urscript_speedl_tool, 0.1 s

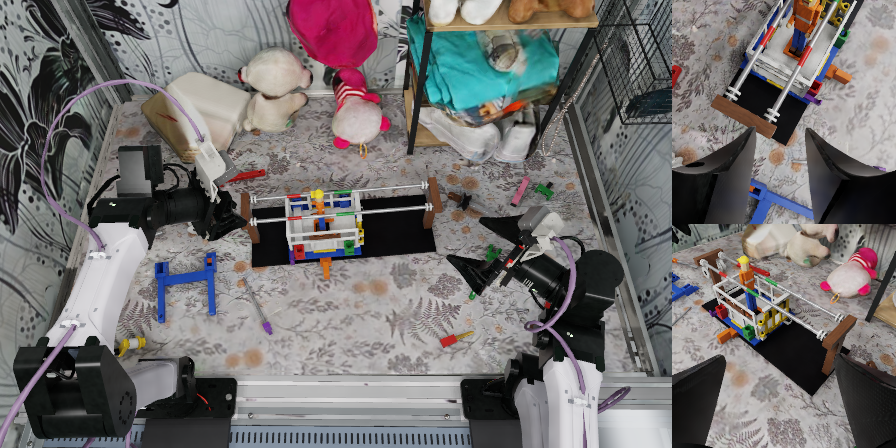R 199 730 374, -74 0 67, 67 0 74, 89. L -207 761 452, 72 53 44, 54 -3 -84, 40. Camera 963, -3 87 49, 100 3 0

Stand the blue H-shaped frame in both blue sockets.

speedl(in_tool([0.000, 0.000, 0.000, 0.00, 0.00, 0.00]), a=5) # right
rq_move(0) # right
speedl(in_tool([-0.227, -0.130, -0.078, 1.01, -0.06, -0.70]), a=5) # left
rq_move(119) # left
